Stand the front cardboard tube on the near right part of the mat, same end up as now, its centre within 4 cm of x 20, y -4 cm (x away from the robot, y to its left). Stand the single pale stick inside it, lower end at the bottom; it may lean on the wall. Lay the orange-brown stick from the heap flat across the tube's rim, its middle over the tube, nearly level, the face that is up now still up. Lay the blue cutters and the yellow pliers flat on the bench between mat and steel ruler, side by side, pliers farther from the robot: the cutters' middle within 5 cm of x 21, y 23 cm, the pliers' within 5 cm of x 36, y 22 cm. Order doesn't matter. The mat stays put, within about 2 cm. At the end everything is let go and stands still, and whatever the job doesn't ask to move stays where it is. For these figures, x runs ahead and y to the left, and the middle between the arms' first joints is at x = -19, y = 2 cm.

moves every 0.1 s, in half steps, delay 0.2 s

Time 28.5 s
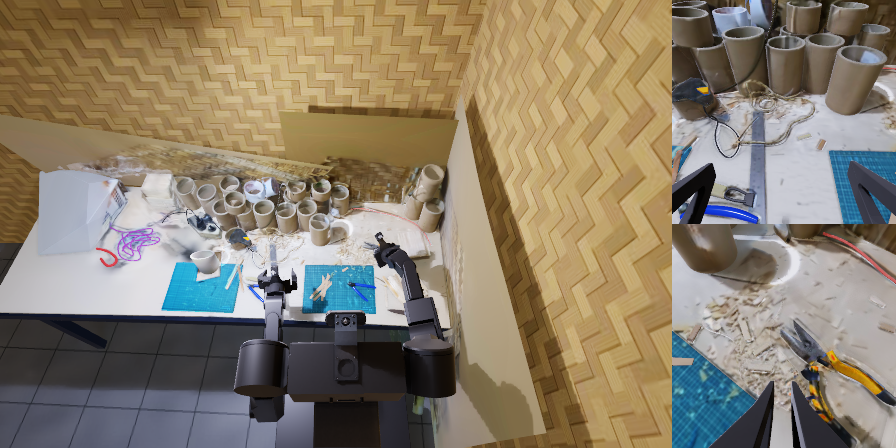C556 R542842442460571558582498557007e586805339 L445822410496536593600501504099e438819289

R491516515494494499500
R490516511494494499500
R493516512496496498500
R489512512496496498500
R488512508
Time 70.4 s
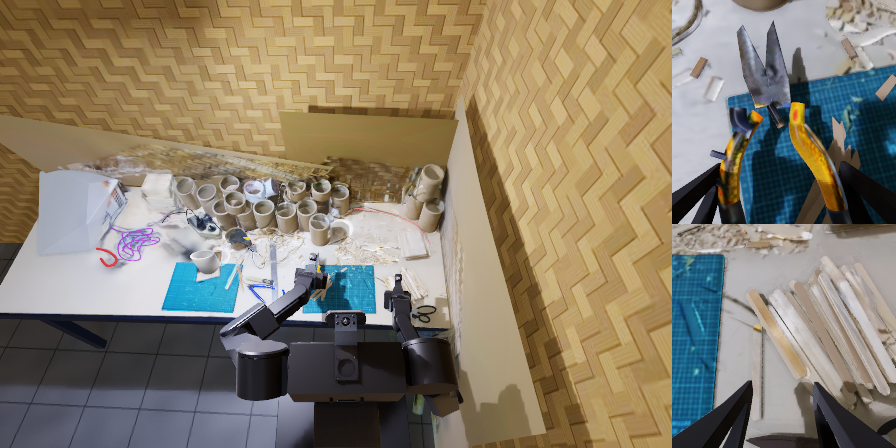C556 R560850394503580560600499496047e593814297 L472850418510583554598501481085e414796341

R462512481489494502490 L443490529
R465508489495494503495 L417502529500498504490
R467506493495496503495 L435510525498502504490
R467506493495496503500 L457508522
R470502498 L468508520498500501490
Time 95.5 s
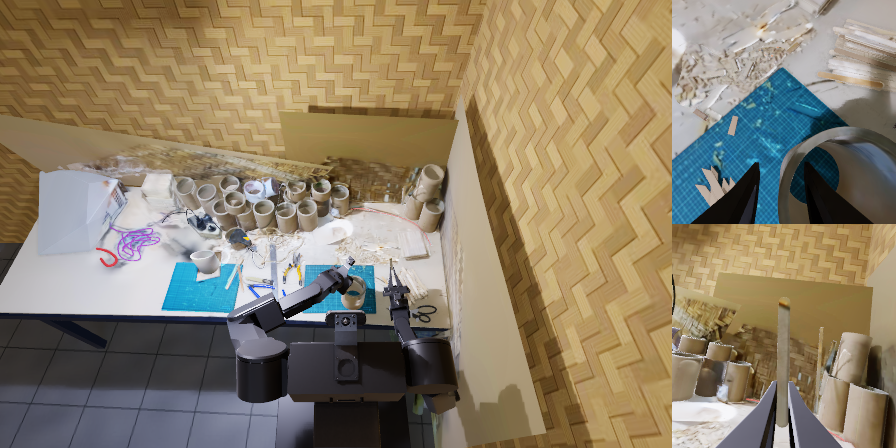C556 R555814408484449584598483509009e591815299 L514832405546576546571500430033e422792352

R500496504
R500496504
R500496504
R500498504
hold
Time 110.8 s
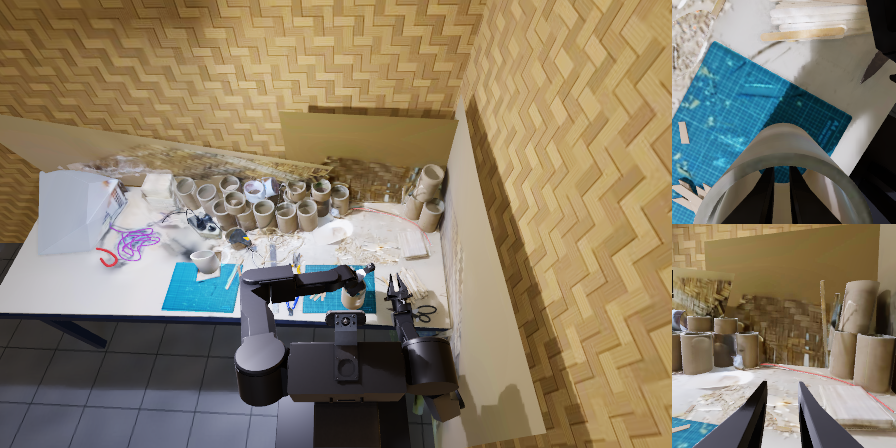C556 R558824407486470594599499515024e593814293 L524836397533593517548499412011e434769374

L500488500
L502474499
L501460502
L506438498
L504424502
L505414504
L499420503
L497432502
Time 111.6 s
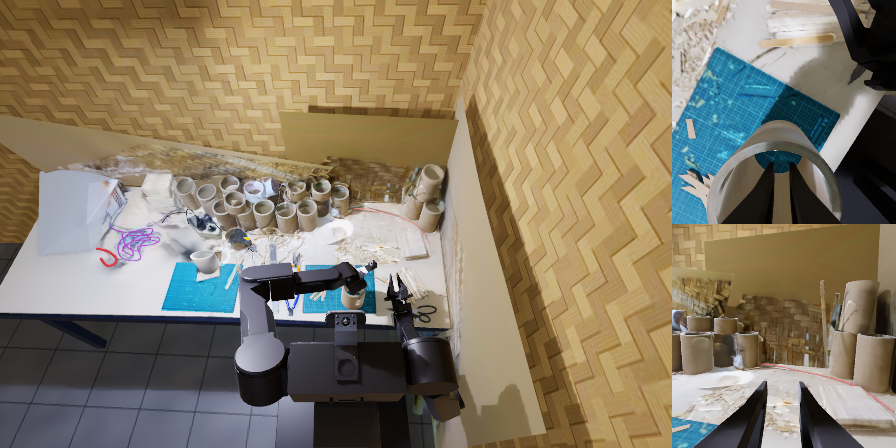C556 R558824407486470594599499515024e593814293 L525826396532593517547499412011e434766376

L495442503
L496456500
L494466502
L492478503
L493484504
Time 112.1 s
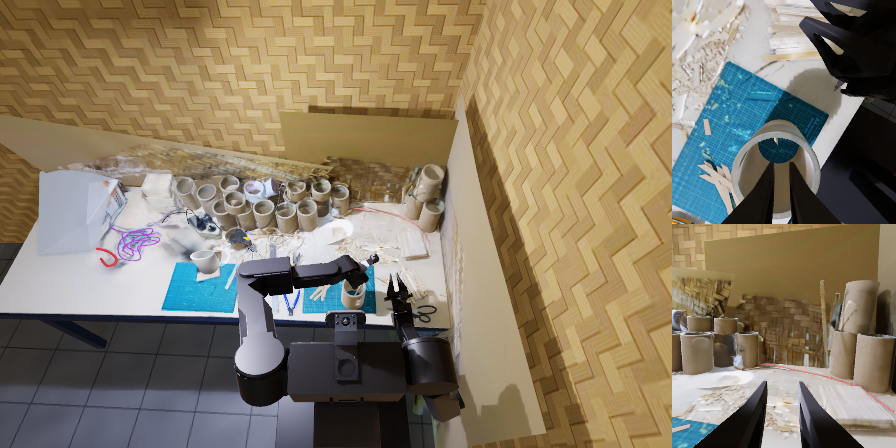C556 R558824407486470594599499515024e593814293 L525816396533593517547499412011e433762377

L492486503
L492486503
L492486503
L492488503
L495490503
L500494500
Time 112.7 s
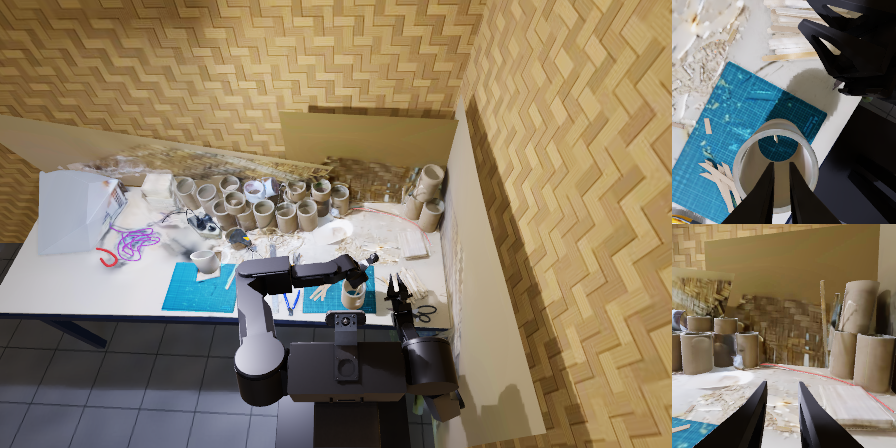C556 R558824407486470594599499515024e593814293 L525815396533593517547499412011e432761377

hold
hold
hold
hold
hold
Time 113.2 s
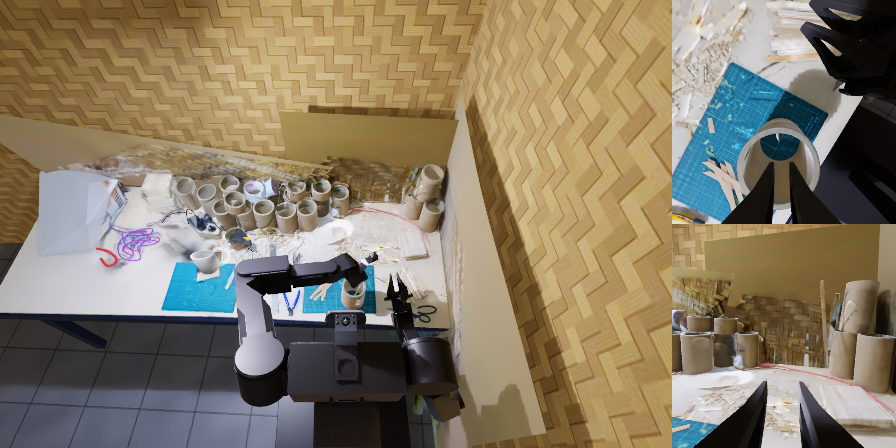C556 R558824406486470594599499515024e593814293 L525814396534593517547499412011e432760378

R499502503e498500501
R498504508496498500500e497502502
R496510517488498500500e493502504
R498512523486496500500e491504508
R491512527481494500500e487506509
R492512536478494500500e483508514
R484510539477492501500e477510519
R480512539474492500500e472512520
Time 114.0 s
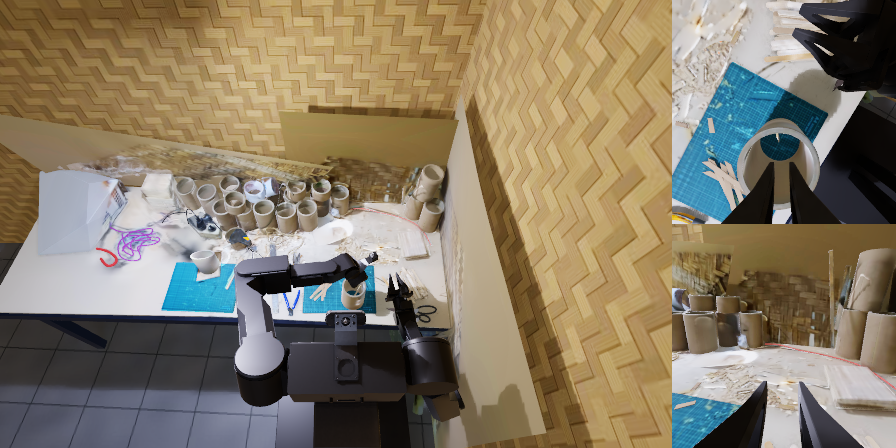C556 R558830410480488597598501521024e593814294 L525814396534593517547499412011e432760378

R478518533471490499500e470512519
R481520529470488498500e469512518
R483520525468488494500e468512520
R484522520465490494500e466512521
R484522512467488493500e468510520
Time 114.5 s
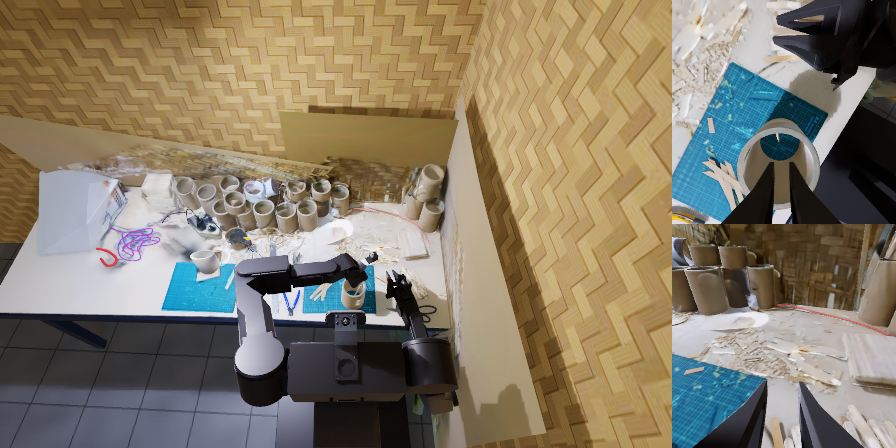C556 R555838416469520593595503531024e590816297 L525814396534593517547499412011e432760378

R485520507469488492500e466510521
R491520501467488490500e466510521
R493518497469488489500e466510521
R496516493472490489500e468508520
R497512492475490490500e470508519
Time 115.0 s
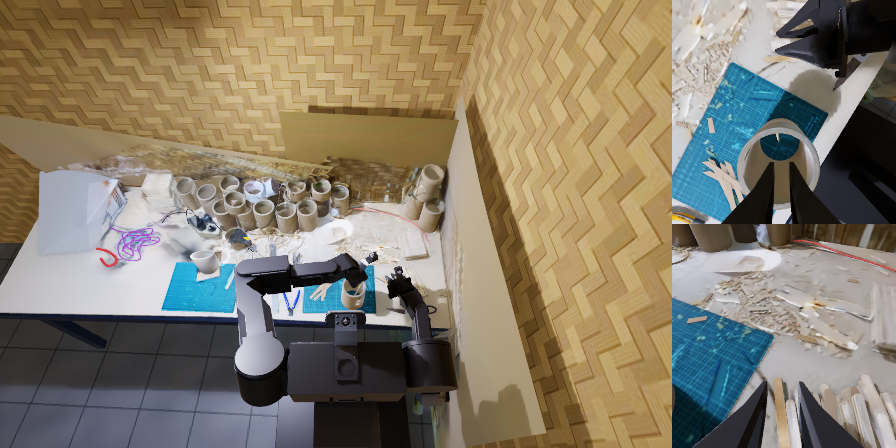C556 R556846414463551578591504541024e585817300 L525814396534593517547499412011e432760378

R498512489476490489500e469508518
R498510489479494490500e470506517
R496506493483494492500e472506515
R493504493487494494500e475504513
R491498501492498498500e478504514
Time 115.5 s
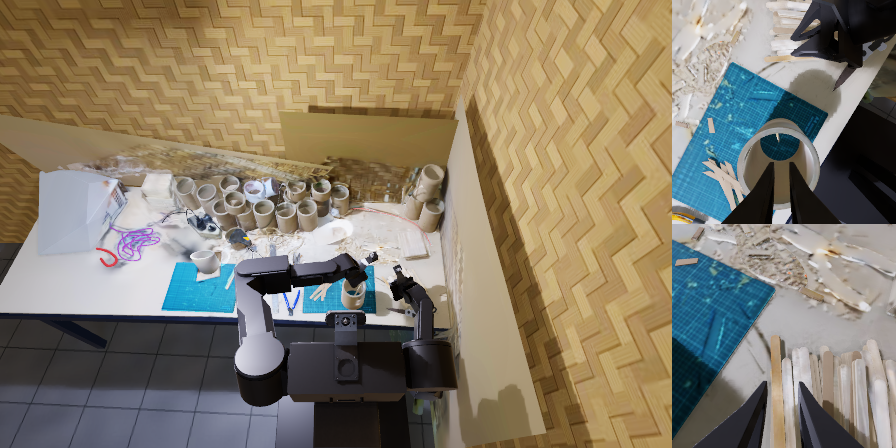C556 R559852408466574558587502549024e581818303 L525814396534593517547499412011e432760378

R488498503496498500500e481504512
R483496506e482504509
R481494507
R479496508
R479496508
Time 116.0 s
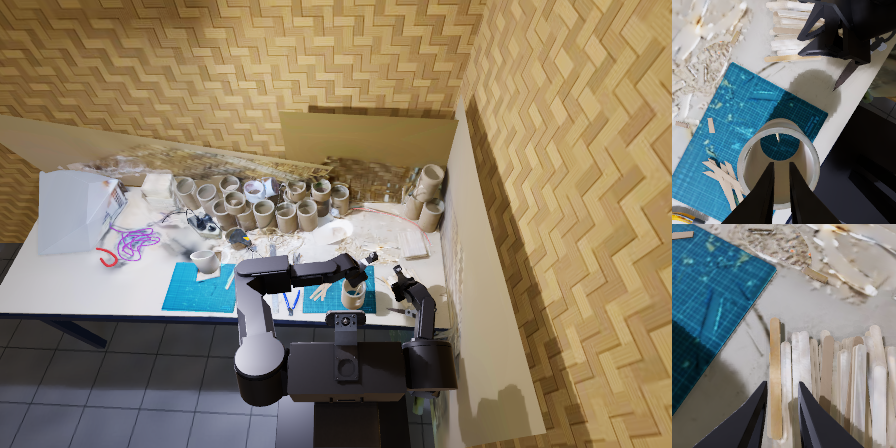C556 R561852407467578554587502550024e580818304 L525814396534593517547499412011e432760378

R479496508
R479496508
R484498505
R494500502
R498500501
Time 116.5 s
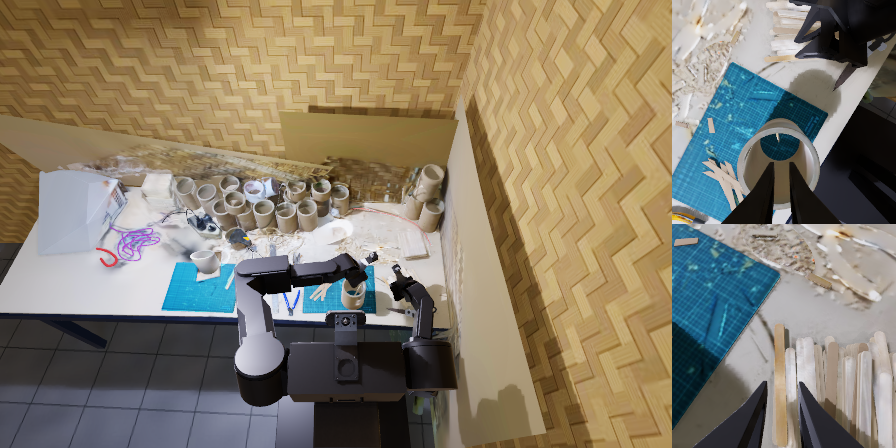C556 R559852407466577554587503550024e579819304 L525814396534593517547499412011e432760378

hold
R498500501 L491500501502498499500
R497502502 L483500504503496498500
R497508502500496500500 L462500508505492497500
R496512505500494500500 L445502511506486494500
R498518504497494499500 L429502515507484493510
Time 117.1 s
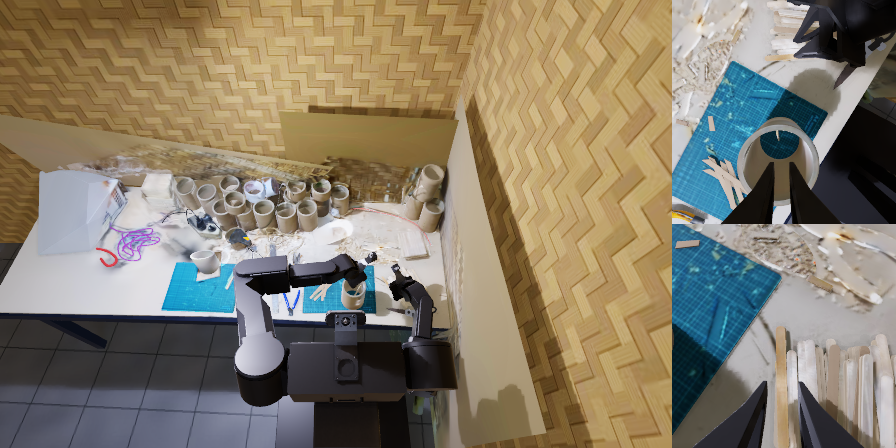C556 R558852408465576554586503551024e578819305 L522813397534592519549499413011e428760376

R501522502496494498500 L423506509508482490510
R500520500498494497500 L437510502505486492507
R505518497 L436508500505486492509
R510518496 L435502506508484490508
R511518495 L421504506506482491505
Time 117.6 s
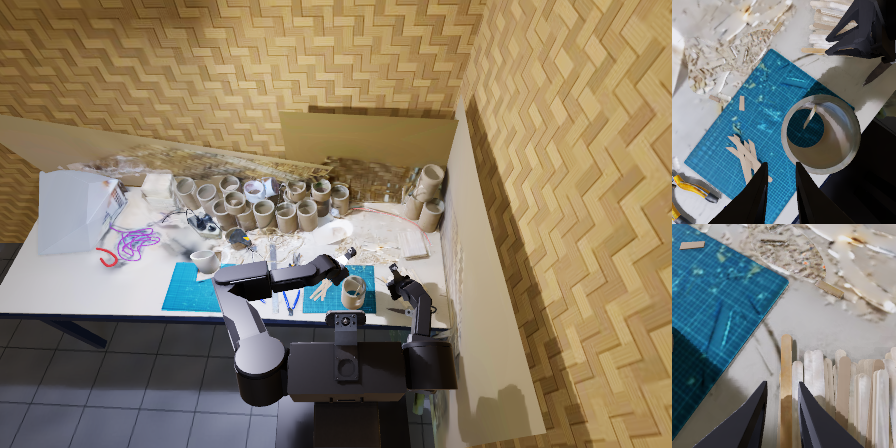C556 R556854409463576553585504553024e578819307 L507812401538587530561501421024e414760369

R511514495 L443510503502488496500
R512512497 L452508502504490495507
R512510497 L459504502507490493507
R514510496 L443508500504488495500
R514508496 L450512503502488499500
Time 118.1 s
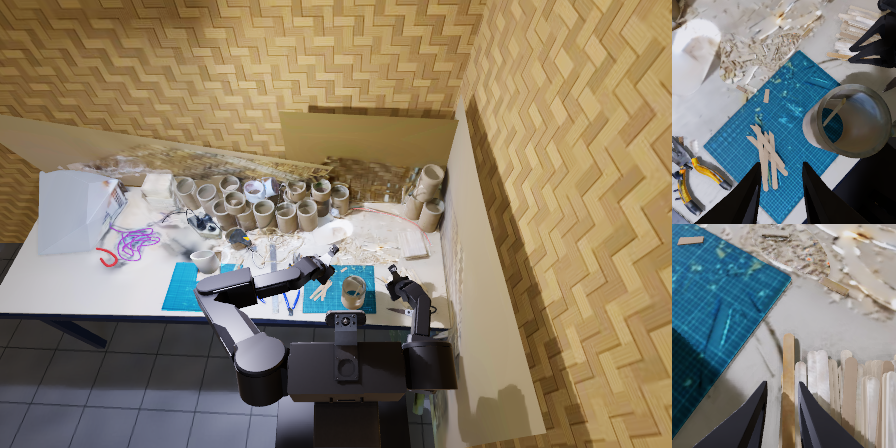C556 R556856409463576553584504553024e578818307 L494811403541582539569500428034e403761362

R514508496 L465506501502492496500
R514508496 L475506497502494496500
R514508496 L469510496501494497500
R512506497 L473512498
R506504498 L479510497499496498500
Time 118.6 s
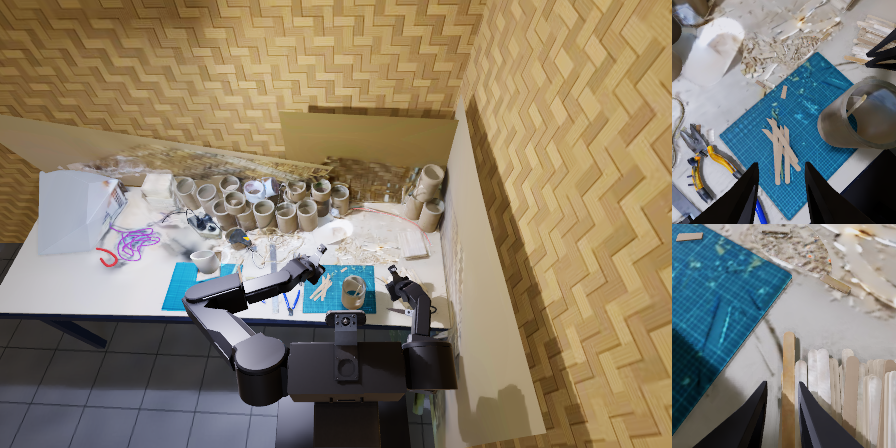C556 R557857409463577553584504554024e579818307 L485810405540580545574501433034e396761356

L483510496e491512482
L482512495499496498505
L481510496500494500505
L479510497
L487506499
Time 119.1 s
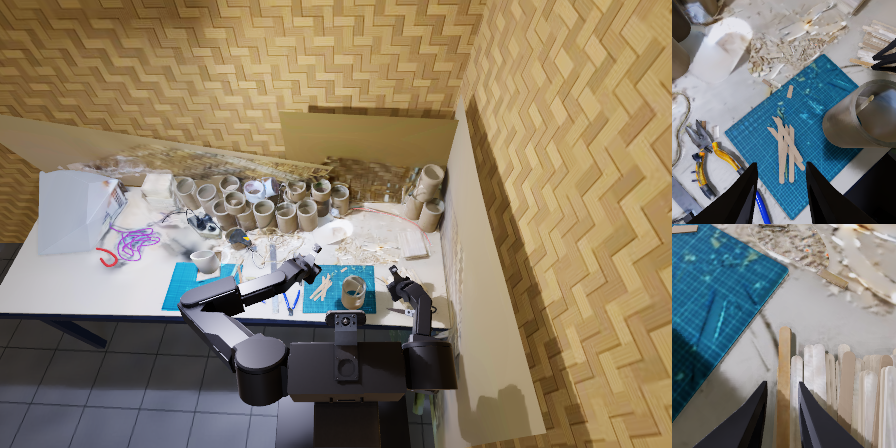C556 R557857409463577552584503554024e580818307 L482811405540579546576499435038e394761353

L493508497
L493508497
L493508497
L493508497
L495508496
L496506498
hold
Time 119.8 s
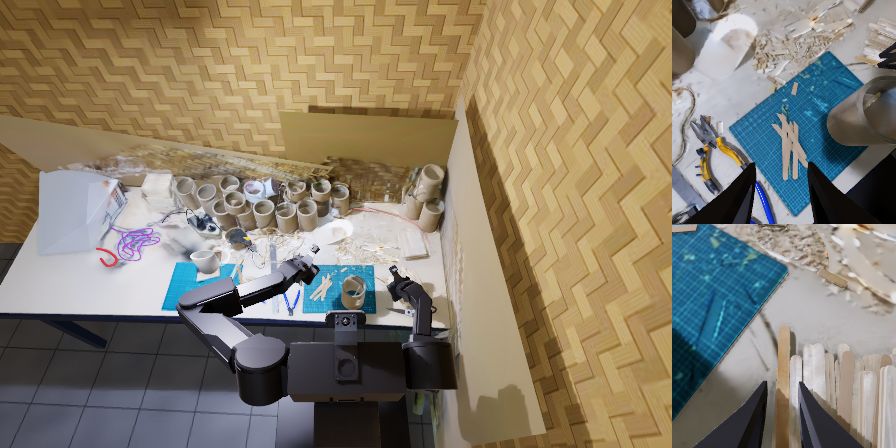C556 R557857409464577552584503554024e580818307 L481811405539579547577500436038e393761352

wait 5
R501502497
R501506497
R501508494
R501508494498500501495
R501508494498500501495
R500506496
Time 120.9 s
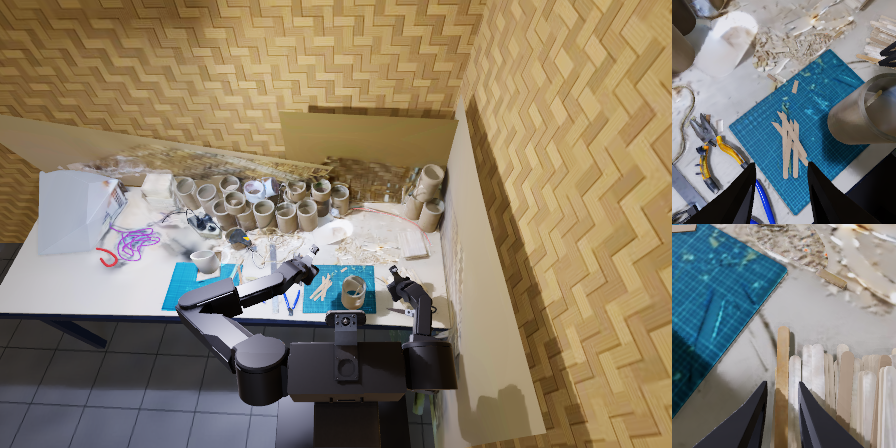C556 R558857409464577553584503554021e580818307 L481812405539579547577500436038e393761352

R501504497
R500502496
R500502496
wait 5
R500500500500500500491
R500500500500500500491
R500500500500500500495
hold
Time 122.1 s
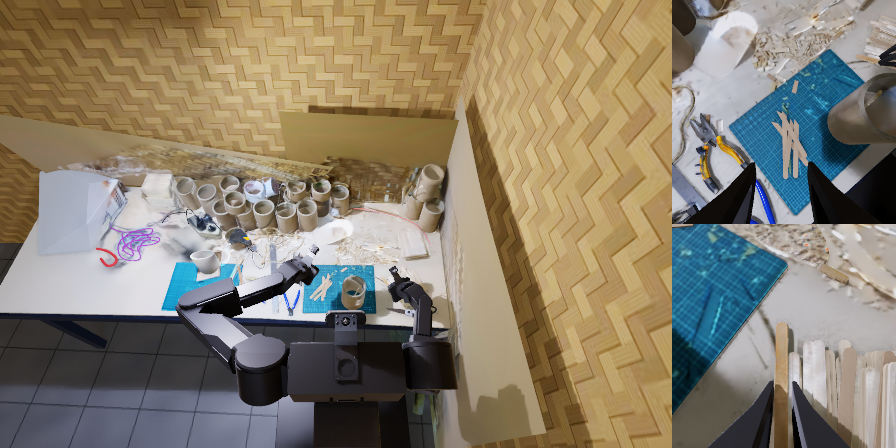C556 R558858408463577552584503554009e580818307 L481812405539579547577500436038e393761352

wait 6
R500498500
R500496500
R500492500
R500486500
R496472500
R492460503506500501500
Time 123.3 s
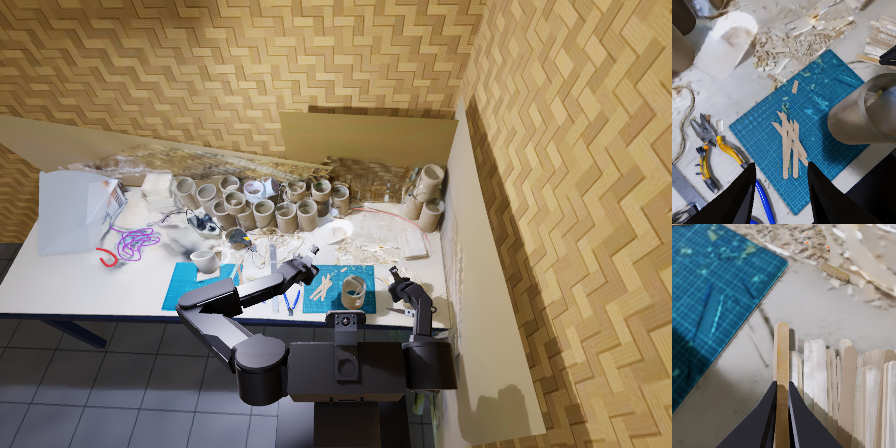C556 R558858408464578551584504554009e580818306 L481812405539579547577500436038e393761352

R487438506509500504500
R483426504510500505500
R473408503515502505500
R461398501516502506500
R446392497517500508500
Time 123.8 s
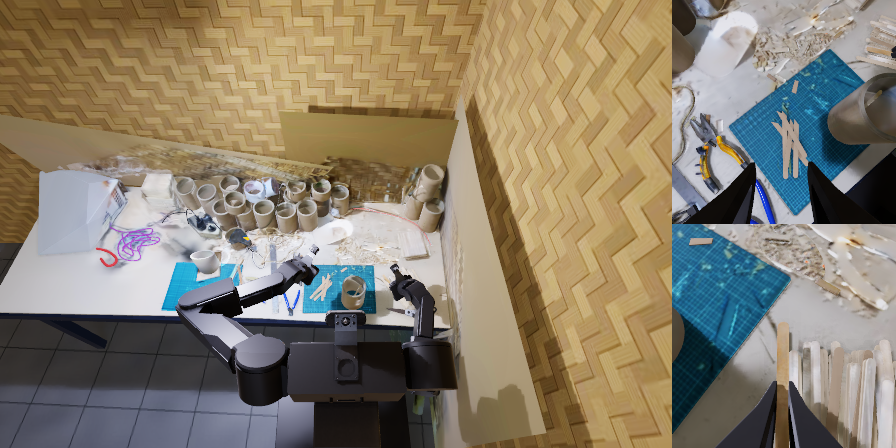C556 R558847406464577553584501555009e579819305 L481812405539579547577500436038e393761352

R445392495517502508500
R434406490514502508500
R423420483510502505500
R414442481507502503500
R409456480505500504500e454504491
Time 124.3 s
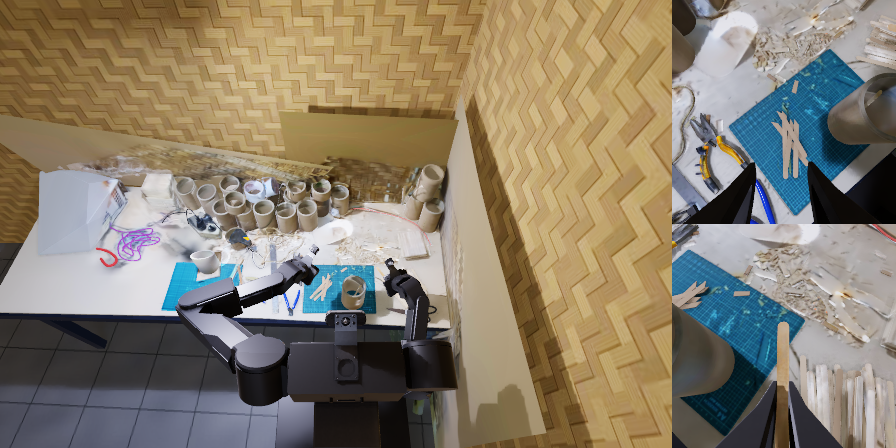C556 R547827404464572559585499553009e570820303 L481812405539579547577500436038e393761352

R420470482e477502493
R431480480502498499500
R440486484
R431484485500500504500e479502497
R446486489e502500503
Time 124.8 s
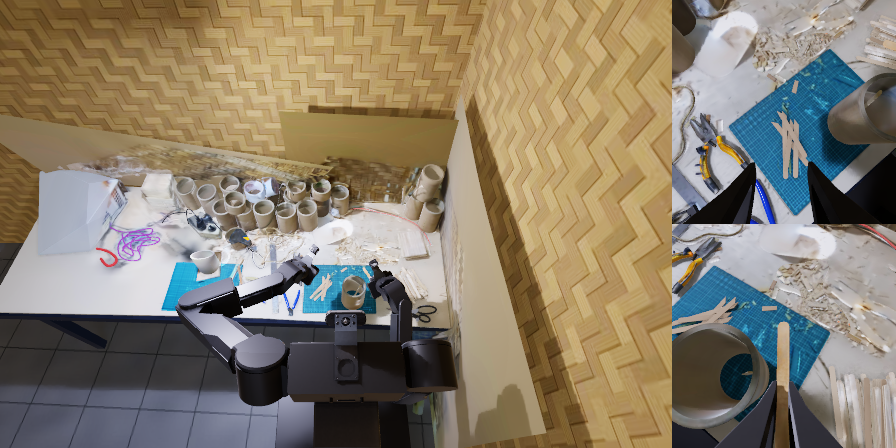C556 R532823399466572560586498551009e563821301 L481812405539579547577500436038e393761352

R461488491
R480492494
R479492492
R475490494501500502500e517498508
R473486496e521498515
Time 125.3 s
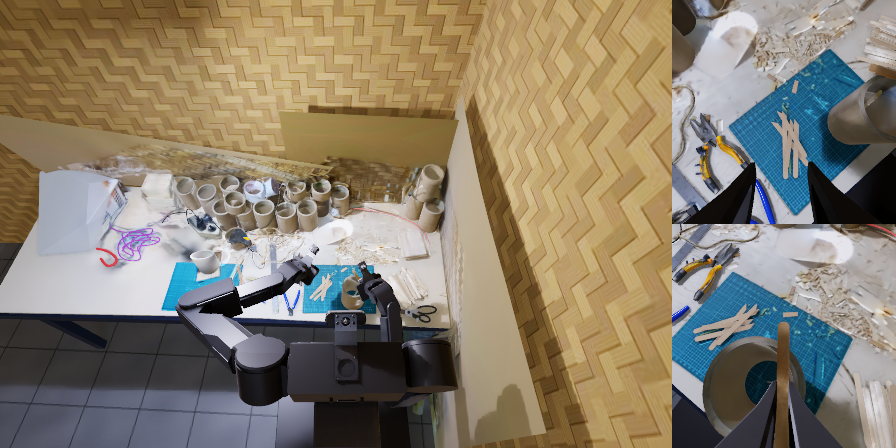C556 R524822397466573559586499551009e561821300 L481812405539579547577500436038e393761352

R479488497
R488488500
R484488501502500499500
R484488501e515498516
R485486502e517498515
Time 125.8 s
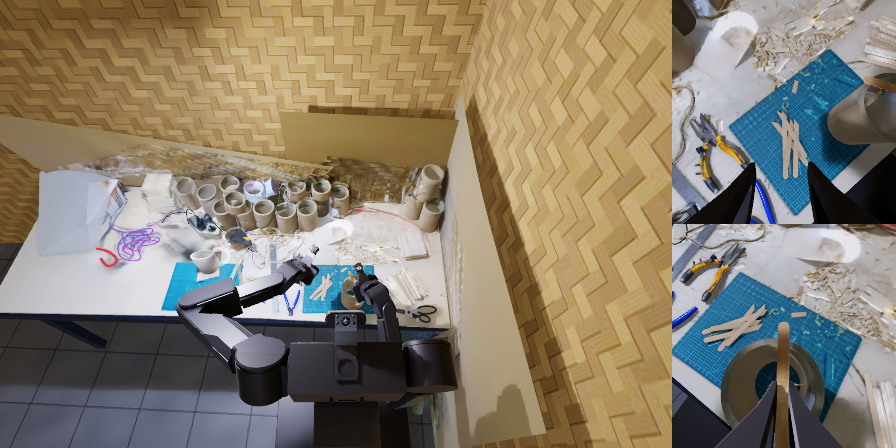C556 R520822396466573559586499550009e563821301 L481812405539579547577500436038e393761352

R489488502
R500484507
R498484508
R498484508
R499488506
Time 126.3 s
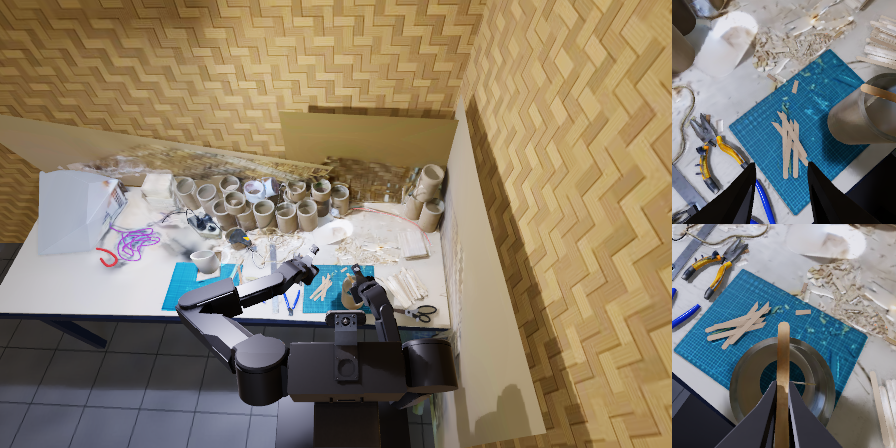C556 R518823395466574558586500550009e565821301 L481812405539579547577500436038e393761352

R499494503
hold
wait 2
R497502499498500501500
R499506498496500500500
R499512498494500499500
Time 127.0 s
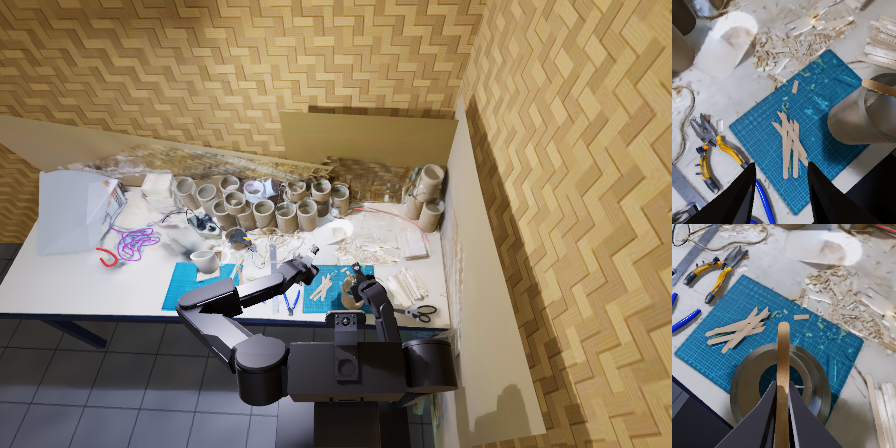C556 R518821395466573559586500550009e565821302 L481812405539579547577500436038e393761352

R497518499494500499500e518498510
R496522498493500497500e524496511
R501528497492498495500
R500528500493500497500
R499524498
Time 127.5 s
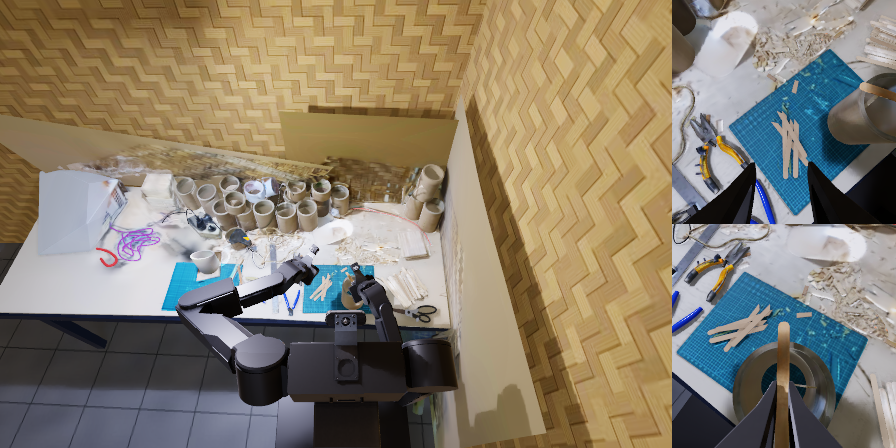C556 R518823395466574557586500551009e568821304 L481812405539579547577500436038e393761352

R499524498
R501522497e515498502
R501522497e518498503
R502520496
R500512500
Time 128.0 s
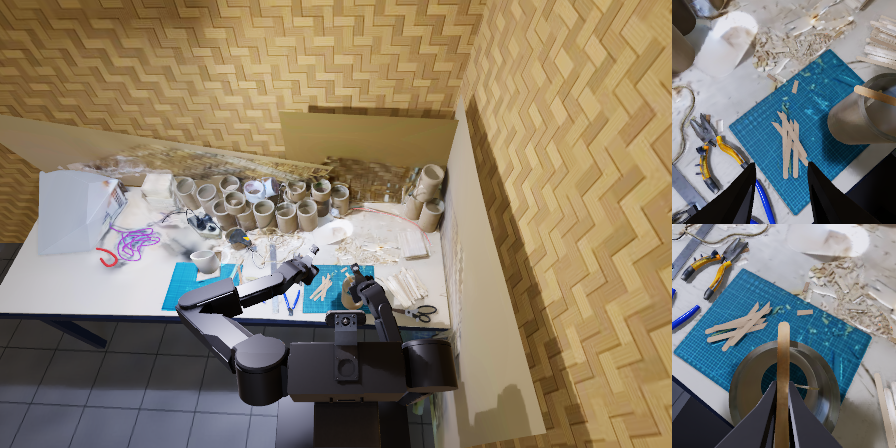C556 R518825395466575557586501551009e569820304 L481812405539579547577500436038e393761352

R499510498
R500510500
R500510500497500499517
R500508500498500501517
R500504500498500501511
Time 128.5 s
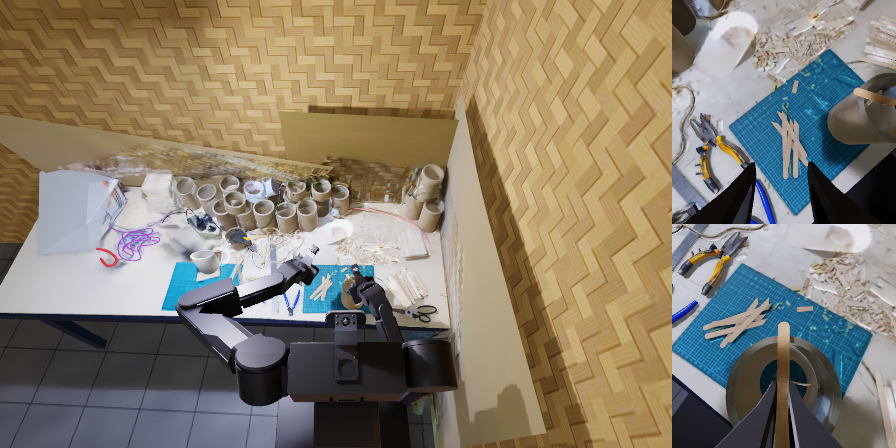C556 R518826395467576556586501551014e570820304 L481812405539579547577500436038e393761352

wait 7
R500498500
R500496500
R498490501504500502500
R498482501507500503500
R502474499507502503500
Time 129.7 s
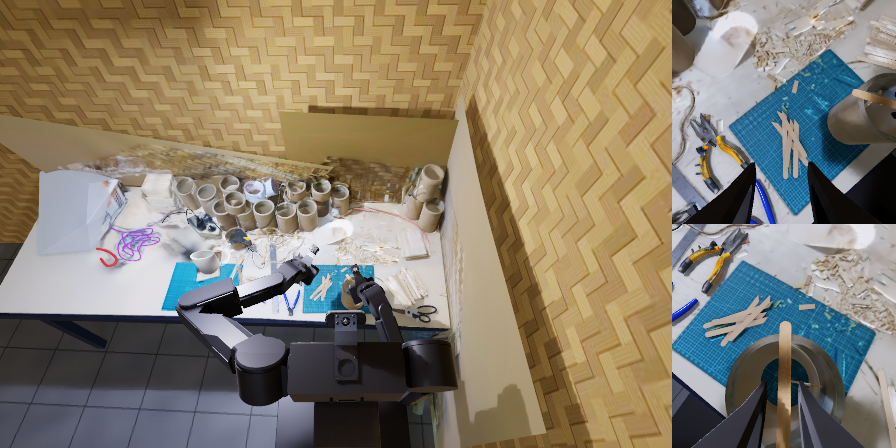C556 R518827395466576556586501551024e570820304 L481812405539579547577500436038e393761352

R504466500508502502500
R517460504512502504500e519496500
R529460508512504504500e528496499
R555462512514506503500
R567460516515508505500
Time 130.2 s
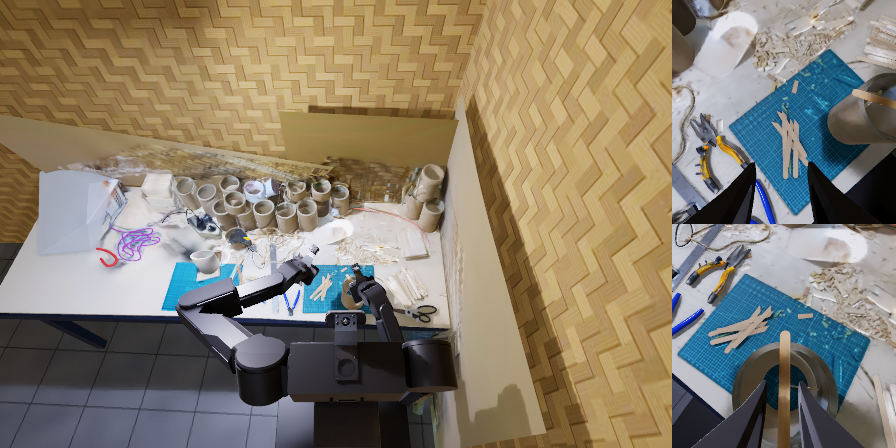C556 R519822395464572560586501550024e573820304 L481812405539579547577500436038e393761352

R580464518514512503500
R582472517513512501500
R570478513510508501500
R565482509507508500500
R559484507506508501500
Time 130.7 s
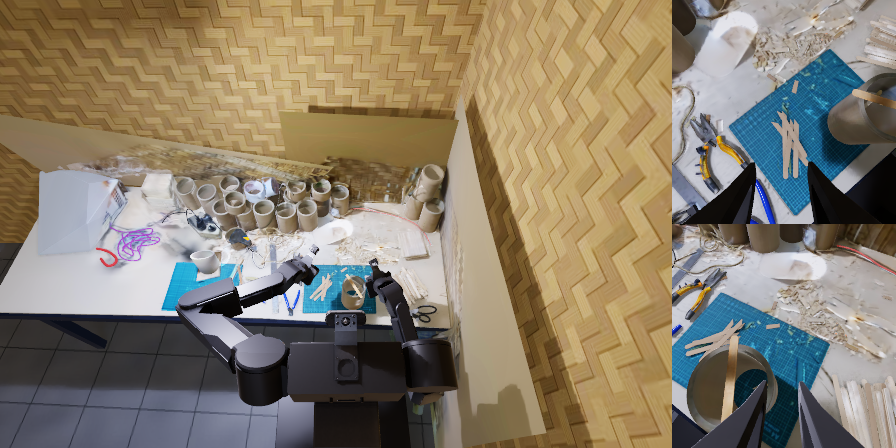C556 R535815400466565568590500544024e582818303 L481812405539579547577500436038e393761352

R551486506506506501500
R540490503504504500500
R533494500504504500500
R528494499
R527498497503504501500
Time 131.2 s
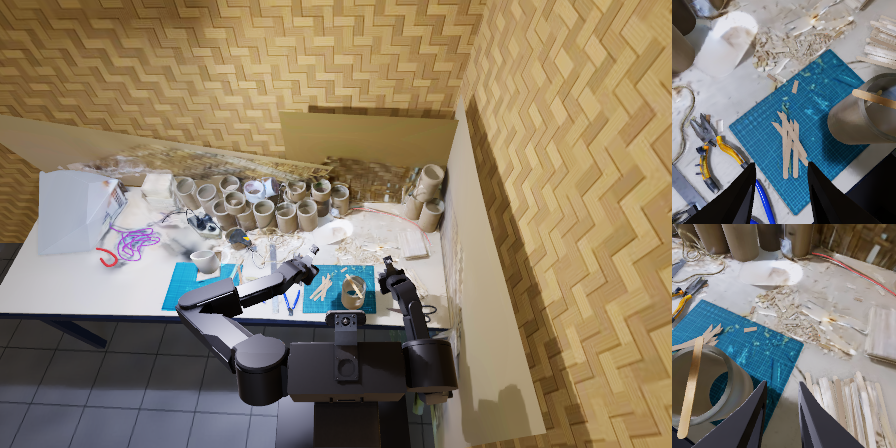C556 R545812403468561572591500541024e588816302 L481812405539579547577500436038e393761352

R525498498
R522500498
R518500498
R518500498502504499500
R519500500
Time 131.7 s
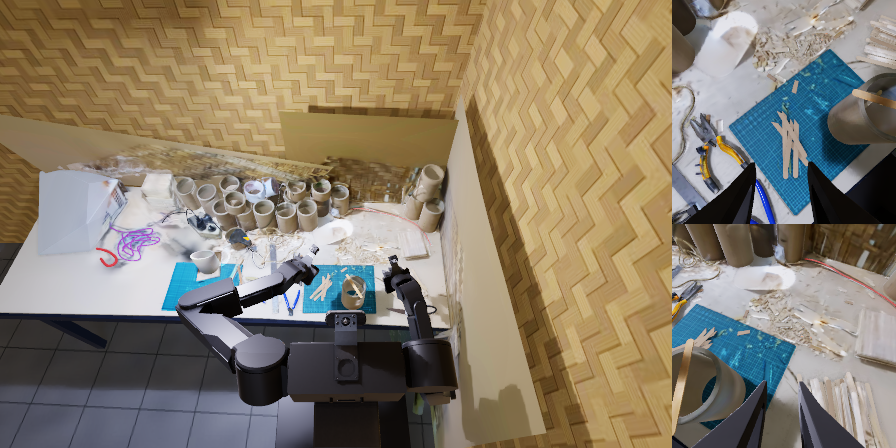C556 R549811403468560574592500539024e590815301 L481812405539579547577500436038e393761352

R518502498
R514504496
R510504496
R507504496
R507504496
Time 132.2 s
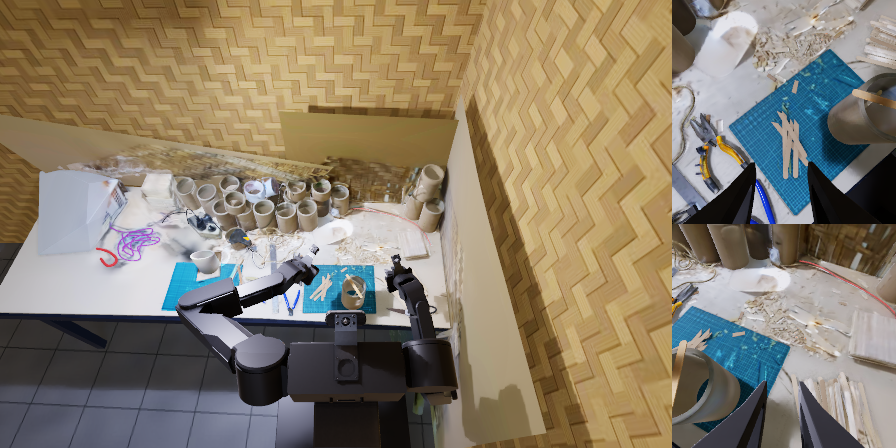C556 R550810404469559575592500539024e591815301 L481812405539579547577500436038e393761352

R507504496
R505502497
hold
hold
hold
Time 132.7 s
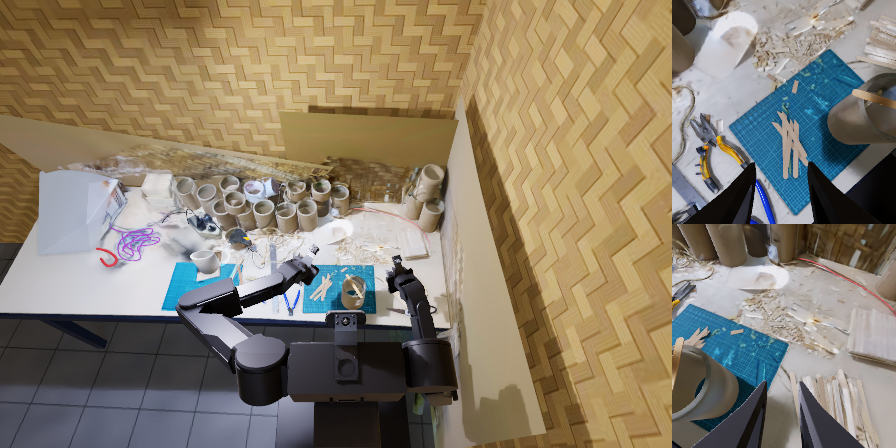C556 R551811404470559575592499538024e591815300 L481812405539579547577500436038e393761352

hold
hold
hold
hold
hold
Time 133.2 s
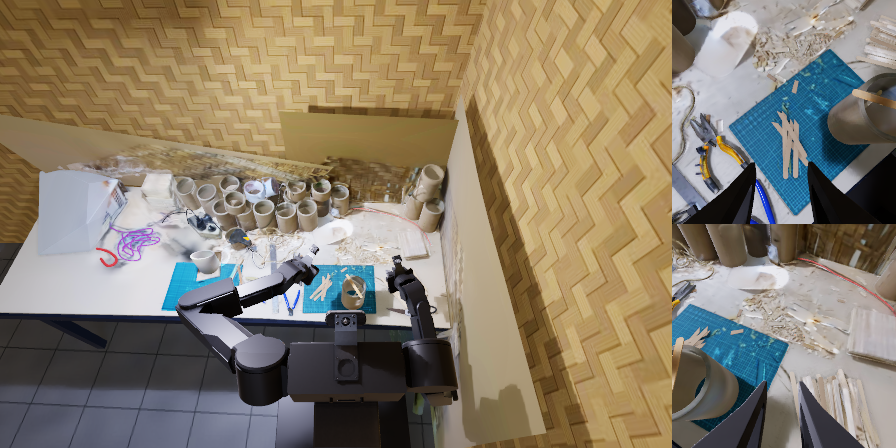C556 R551811403470559575592500538024e591815300 L481812405539579547577500436038e393761352

hold
hold
hold
hold
hold
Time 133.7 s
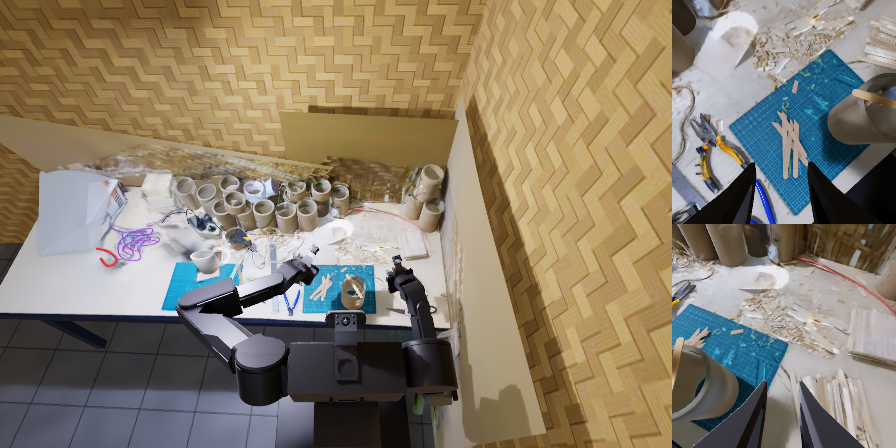C556 R551811403470559575592500538024e591815300 L481812405539579547577500436038e393761352

done
